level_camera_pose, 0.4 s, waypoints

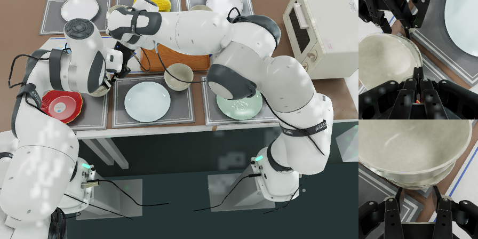R -287 892 602, -53 75 -40, -60 0 80, 46. L -287 807 517, -13 98 17, 67 22 -71, 3. Camera 931, 0 91 41, 100 0 0
R428723400447575460440500580046 L428702379487598517567522429003

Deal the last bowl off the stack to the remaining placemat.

L426696380482597519566526429000
